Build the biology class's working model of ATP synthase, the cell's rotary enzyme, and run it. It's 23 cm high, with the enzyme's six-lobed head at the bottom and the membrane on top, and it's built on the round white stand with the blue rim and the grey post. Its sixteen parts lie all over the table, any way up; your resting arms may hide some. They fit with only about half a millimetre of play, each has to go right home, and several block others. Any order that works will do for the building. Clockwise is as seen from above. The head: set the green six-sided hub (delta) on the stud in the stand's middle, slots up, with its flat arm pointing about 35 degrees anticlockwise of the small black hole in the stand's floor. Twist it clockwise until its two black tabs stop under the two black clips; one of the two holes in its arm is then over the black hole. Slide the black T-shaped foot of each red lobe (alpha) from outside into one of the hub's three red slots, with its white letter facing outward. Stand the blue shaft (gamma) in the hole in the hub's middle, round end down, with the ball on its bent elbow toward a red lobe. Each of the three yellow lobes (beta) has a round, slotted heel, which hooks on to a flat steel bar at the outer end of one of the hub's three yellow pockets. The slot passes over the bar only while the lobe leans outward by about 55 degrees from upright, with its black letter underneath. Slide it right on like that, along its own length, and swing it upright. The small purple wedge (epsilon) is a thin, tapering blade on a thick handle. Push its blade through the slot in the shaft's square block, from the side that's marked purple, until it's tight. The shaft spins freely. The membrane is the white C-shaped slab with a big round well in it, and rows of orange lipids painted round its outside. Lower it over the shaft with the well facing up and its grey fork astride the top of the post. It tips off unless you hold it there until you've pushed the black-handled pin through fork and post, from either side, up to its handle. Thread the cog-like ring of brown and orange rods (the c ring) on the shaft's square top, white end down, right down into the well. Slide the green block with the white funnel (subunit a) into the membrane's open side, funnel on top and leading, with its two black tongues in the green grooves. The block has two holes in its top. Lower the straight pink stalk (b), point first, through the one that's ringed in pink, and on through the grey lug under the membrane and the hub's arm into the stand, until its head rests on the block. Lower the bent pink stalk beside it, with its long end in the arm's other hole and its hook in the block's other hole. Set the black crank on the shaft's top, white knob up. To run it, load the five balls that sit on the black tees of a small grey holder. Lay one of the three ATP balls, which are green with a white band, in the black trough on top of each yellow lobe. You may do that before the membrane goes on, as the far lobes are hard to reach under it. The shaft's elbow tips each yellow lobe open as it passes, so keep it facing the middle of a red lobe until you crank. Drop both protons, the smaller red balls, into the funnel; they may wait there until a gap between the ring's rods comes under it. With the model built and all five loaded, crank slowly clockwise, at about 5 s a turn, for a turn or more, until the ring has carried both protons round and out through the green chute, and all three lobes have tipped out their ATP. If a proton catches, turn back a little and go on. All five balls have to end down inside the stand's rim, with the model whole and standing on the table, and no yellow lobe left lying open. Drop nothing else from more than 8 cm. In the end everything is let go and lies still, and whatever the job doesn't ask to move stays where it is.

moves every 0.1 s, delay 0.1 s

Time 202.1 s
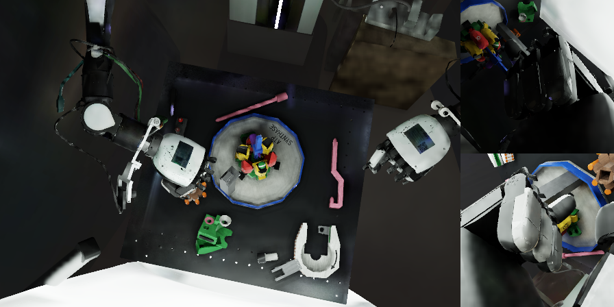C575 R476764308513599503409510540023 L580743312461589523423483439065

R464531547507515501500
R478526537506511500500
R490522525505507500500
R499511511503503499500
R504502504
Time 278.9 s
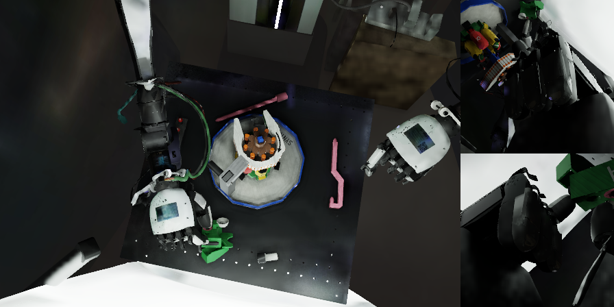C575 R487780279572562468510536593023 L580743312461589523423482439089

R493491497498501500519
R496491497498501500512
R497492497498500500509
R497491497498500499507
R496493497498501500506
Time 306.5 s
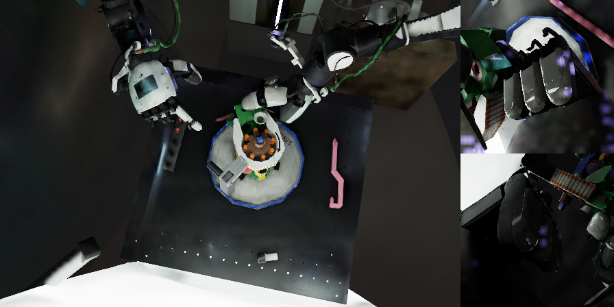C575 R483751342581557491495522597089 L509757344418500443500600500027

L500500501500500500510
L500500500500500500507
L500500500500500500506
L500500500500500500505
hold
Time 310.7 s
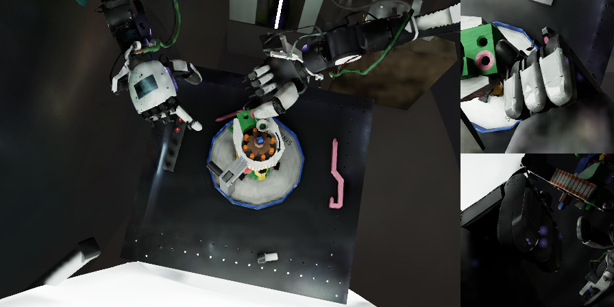C575 R483751342581557491495522597090 L513751340458532415461578549036

L503500494
L502500495
L501500497
hold
hold
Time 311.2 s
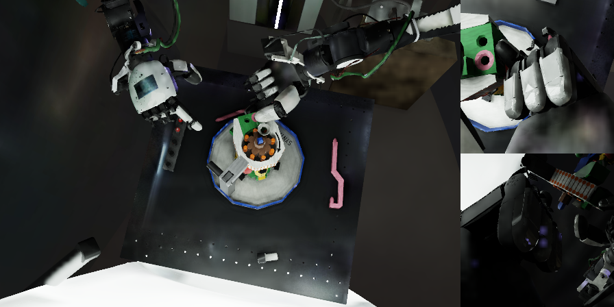C575 R483751342581557491495522597090 L513751339458532415461578549036

hold
L499500505
L498500510
L504500518503503499493
L511500525506506499493
L523508535514508498500
L531515541520510498500
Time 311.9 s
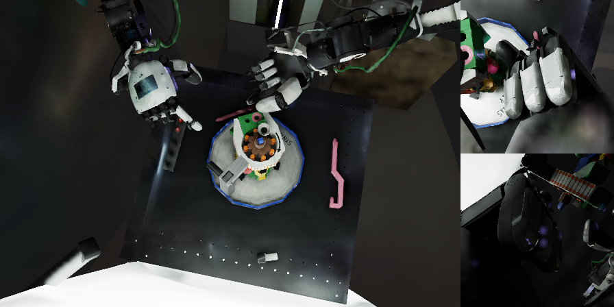C575 R483751342581557491495522597090 L516751348451539422466574558034

L533524543528510499500
L533531542533510500500
L527538527535505502500
L523544513536501503500
L518555497531495503500
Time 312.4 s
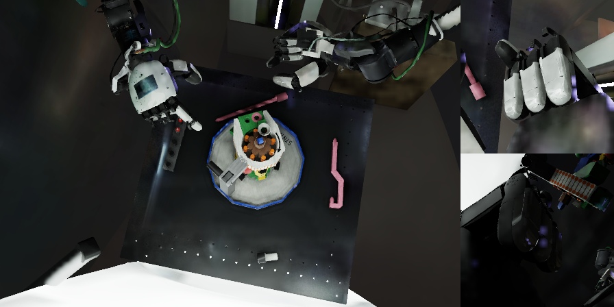C575 R483751342581557491495522597090 L526761367437565457476536590034

L514563490527493503500
L510556491518494500500
L507545495512495499500
L502523501506498500500
L499511504503500499500
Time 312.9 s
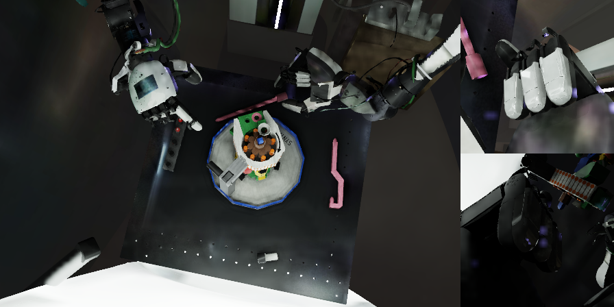C575 R483751342581557491495522597090 L532783362437573473465505594034

L499504504
L499501503
L499501502
L500501502
L500501502
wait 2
L501506502
L502511502
L501510502
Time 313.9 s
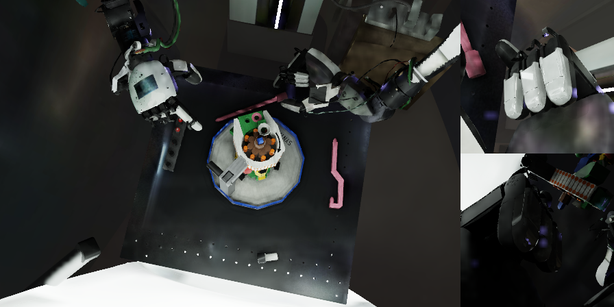C575 R483751342581557491495522597090 L532785363437574475466503594034

L501509501
L500508501500500501500
L501509501
L501509501
L501508501
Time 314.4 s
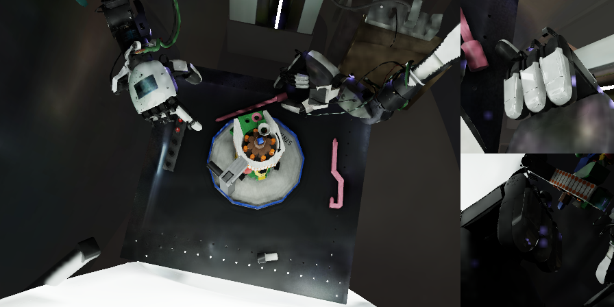C575 R483751342581557491495522597090 L532789364437573475467503594034

L501506500
L500504500
L500504499500500500485
L500505499500500500485
L500505499500500500472
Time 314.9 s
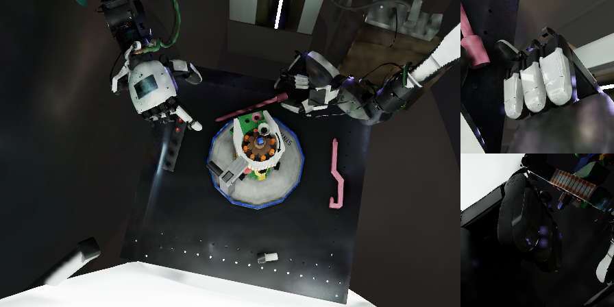C575 R483751342581557491495522597090 L532791365436573476467502595026

L501504497500499499480
L501503498500499499488
L501503498499499499488
L501503498499499499488
L501503498
L501503498
L501503498
L501502498
L501502499
L501502499
L501502498
L501502498
L501495498
L501487499
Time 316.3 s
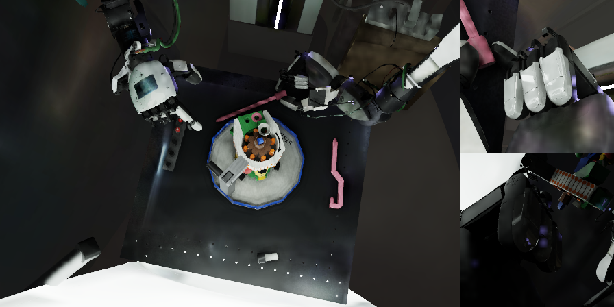C575 R483751342581557491495522597090 L532791365436573476467502594015

L501481499
L501476498
L499480499
L499487499
L499493501
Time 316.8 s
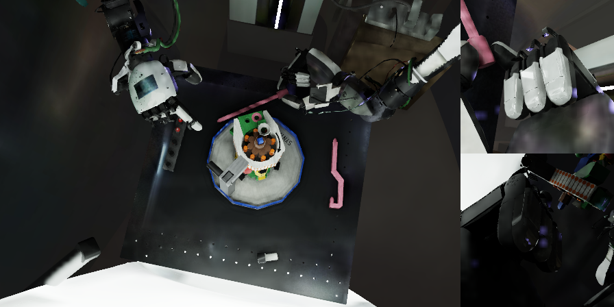C575 R483751342581557491495522597090 L533787364438574475466504594015

L499494501
L499494501
L499494501
L499495501
L499497501
hold
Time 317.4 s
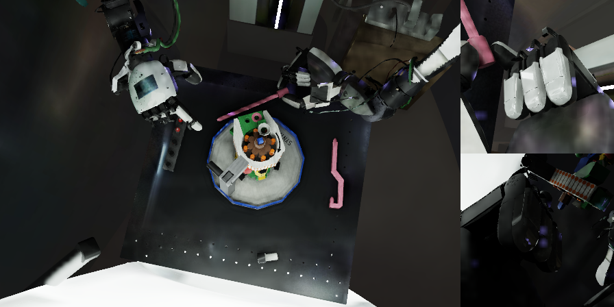C575 R483751342581557491495522597090 L533786364437574475466503594015

hold
hold
R500497500496498504500 L504492501495506499490
R499494500492496507500 L509485502490511498490
R498488500486493513500 L512476493480518499490
R496484500481491517500 L514472484472522500490
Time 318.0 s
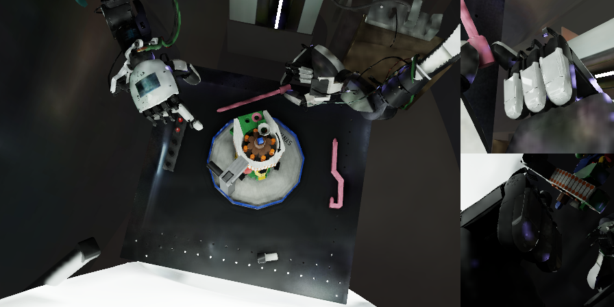C575 R482750342575565489487530595090 L535782365434571476482517597015

R496481500479490519500 L512473475468524502490
R496481500479490519500 L510475471468524504490
R497484500483492515500 L506477469468524504490
R498488501487494511500 L503477468468524504490
R498494501494497505500 L500475467468525504490
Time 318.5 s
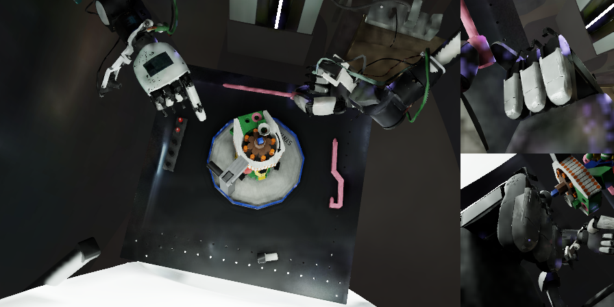C575 R481744342558578478464549579090 L540772355421555474518562577015

R500497501 L498474467469525504490
L494472469469525504490
L491470471469525503490
L485465476469526503490
L481462480470527503490
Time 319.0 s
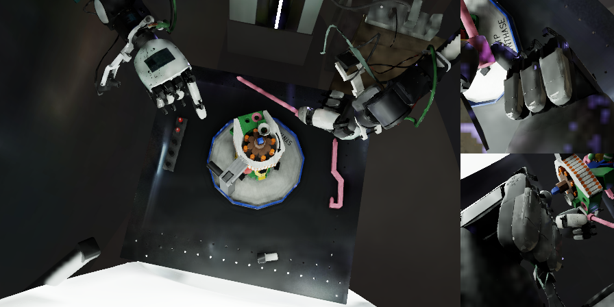C575 R481743342556579477461550577090 L540758338408539489537592513015

L478460486470527503490
L475459491470527503490
L473457497469528503490
L471456501469528502490
L470454506468528502490
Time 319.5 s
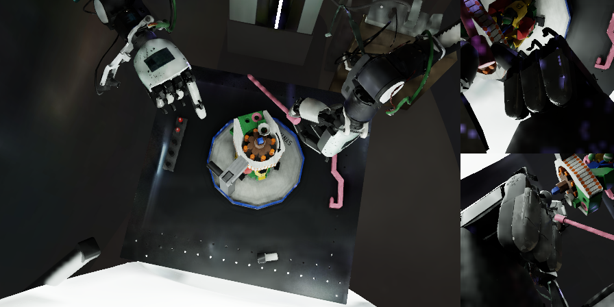C575 R481743342556579477461550577090 L532741333408537511529585455015

L469453510467528502490
L470453514467527501490
L472454516467527499490
L474456514466526497490
L475457512464524496490
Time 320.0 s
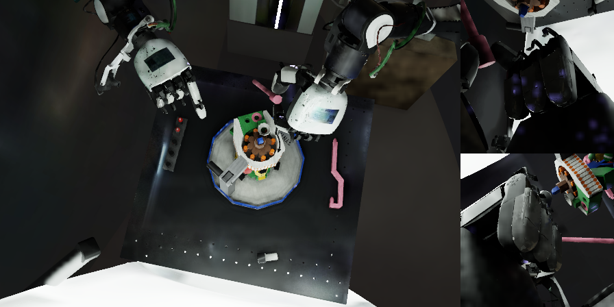C575 R481743342556579477461550577090 L521720337418551527498546411015

L479462506466520495490
L482467502468517494490
L488481499477510495490
L492492498485506497490
L495500500493503498490
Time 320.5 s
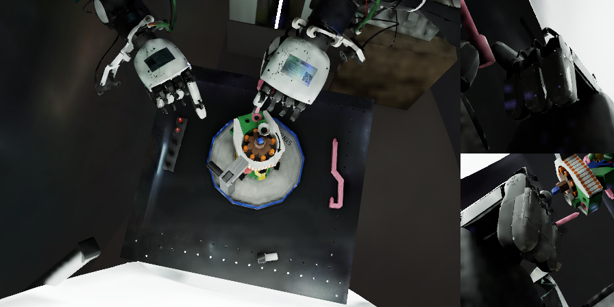C575 R481743342556579477461550577090 L514706336430569517476499403015

L497501501
L498502502
L498501501
L498501501
L498501501
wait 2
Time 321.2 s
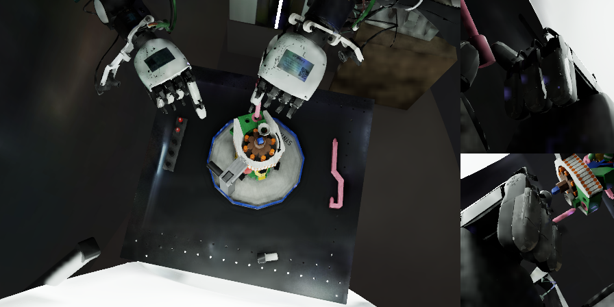C575 R481743342556579477461550577090 L514706337431571515474495404015

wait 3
L501503501501501501490
L503505502
L504506502502500502490
L504508500
L503509499
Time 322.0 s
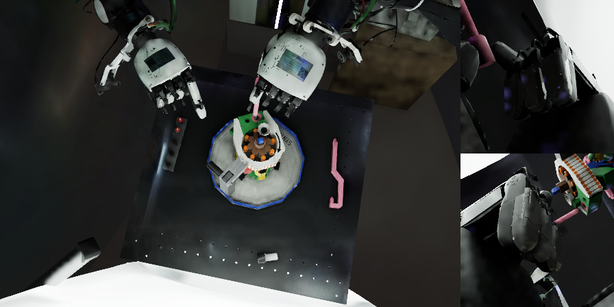C575 R481743342556579477461550577090 L514707338430569517473496404015

L502507499
L502506499
L502507499
L502507500
L502507500
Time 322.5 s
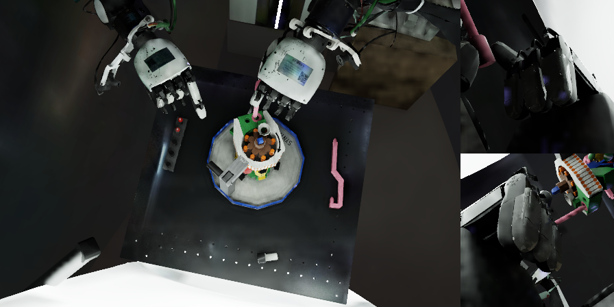C575 R481743342556579477461550577090 L514710337430569517473496404015

L501508500
L501507500
L501507500
L501507500
L501507500
